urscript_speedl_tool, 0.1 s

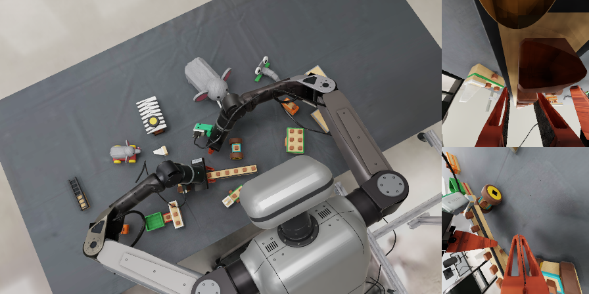R -37 1206 237, -35 82 -46, 27 56 78, 0. L -31 1205 149, 54 83 9, -16 -1 99, 31. Camera 1281, 0 98 21, 100 0 0

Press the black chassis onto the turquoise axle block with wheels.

speedl(in_tool([0.000, 0.000, 0.000, 0.00, 0.00, 0.00]), a=5) # right
rq_move(255) # right
speedl(in_tool([0.013, -0.006, 0.041, 0.00, 0.00, 0.00]), a=5) # left
rq_move(208) # left
